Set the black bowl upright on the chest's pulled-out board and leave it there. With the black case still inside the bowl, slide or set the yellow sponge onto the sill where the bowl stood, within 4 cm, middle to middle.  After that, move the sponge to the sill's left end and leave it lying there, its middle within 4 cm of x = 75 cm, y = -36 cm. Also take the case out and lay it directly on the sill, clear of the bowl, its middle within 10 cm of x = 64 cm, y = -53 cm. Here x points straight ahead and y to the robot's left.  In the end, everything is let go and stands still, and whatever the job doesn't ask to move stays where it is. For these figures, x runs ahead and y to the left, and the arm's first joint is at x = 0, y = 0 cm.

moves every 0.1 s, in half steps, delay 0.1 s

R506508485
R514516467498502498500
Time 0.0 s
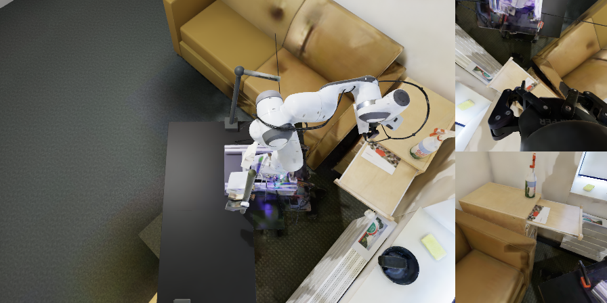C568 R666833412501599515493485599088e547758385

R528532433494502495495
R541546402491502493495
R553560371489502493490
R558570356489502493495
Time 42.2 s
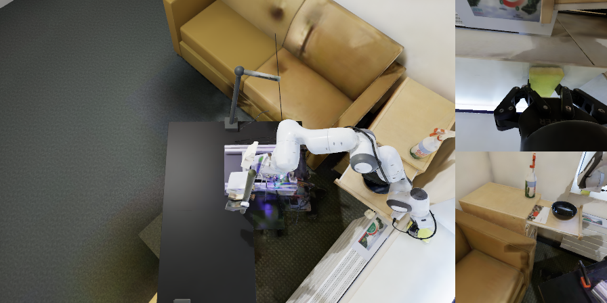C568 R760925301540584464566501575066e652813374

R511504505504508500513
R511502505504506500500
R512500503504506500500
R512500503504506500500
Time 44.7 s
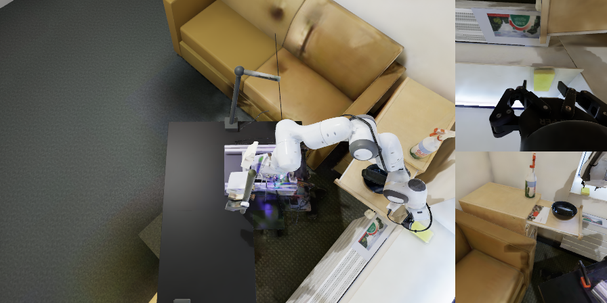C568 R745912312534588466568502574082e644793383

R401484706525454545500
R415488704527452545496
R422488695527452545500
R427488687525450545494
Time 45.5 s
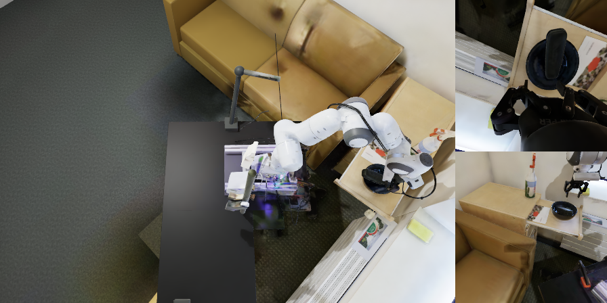C568 R725912367497600499535502594076e633778391

R476488570510472519500
R486490537505478511500
R490492515502484504500
R496494504500488502500
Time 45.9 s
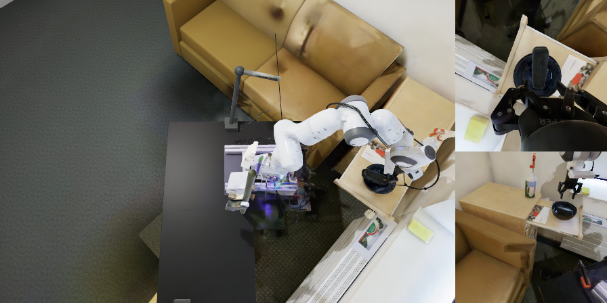C568 R722911378487599504526500597076e633778392

R496496500500488500500
R496496500500488500500
R496496500500490500500
R496496500500490500500
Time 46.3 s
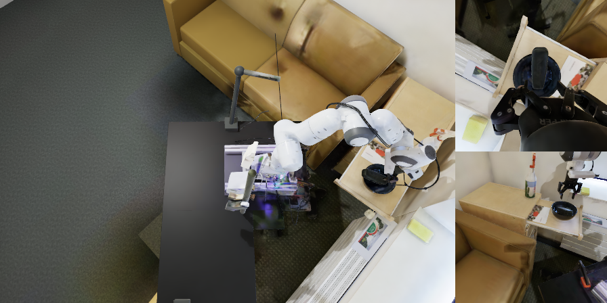C568 R721911378487599504526500597076e633778392

R496496500500490500500
R496496500500490500500
R496496500500490500500
R496496500500490500500
R496496500500492500500
R498494500
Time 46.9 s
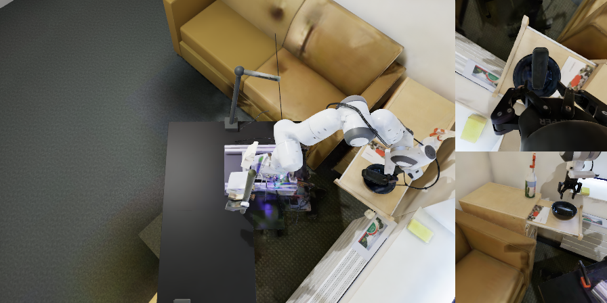C568 R721911378487599503523500597076e633778392

R498494500
R498492500
R500492502
R500492502
R498514502
R494534501500496498500
R492554501500494498500
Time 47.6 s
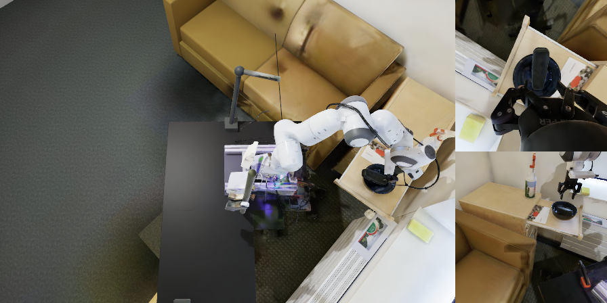C568 R721912378486599503522500598076e634778392

R492572501498494496500
R494576501498494496500
R496574502499496494500
R498564502499498494500
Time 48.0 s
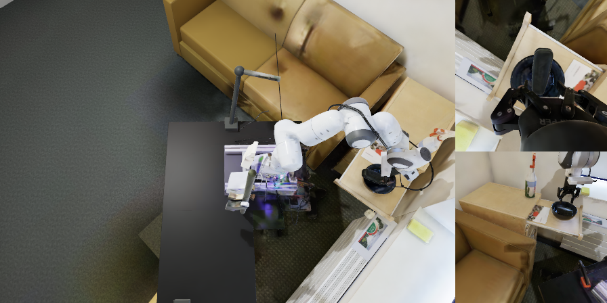C568 R719920378485599503519500598076e636781392

R498556500501500494500
R498550502
R500546502501500494500
R500546502501500494500
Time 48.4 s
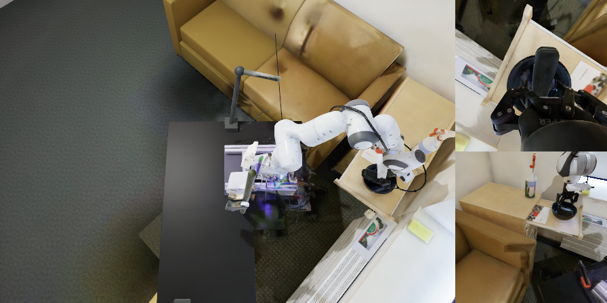C568 R718929378485599502518501598076e640785392

R502546504501500494500
R504534504503500494500
R506522503503502494500
R508510503503502492500
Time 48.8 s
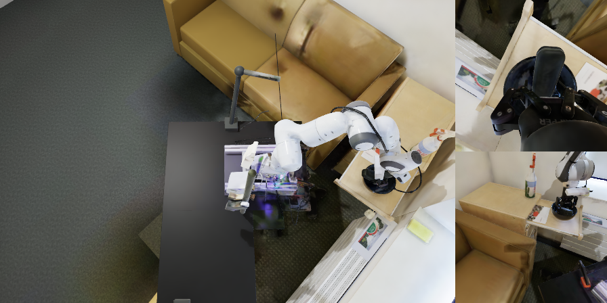C568 R717934378485599501517501598076e642788392

R510504501503502492500
R510504503503502492500
R509504505503502494500
R509504505503502494500
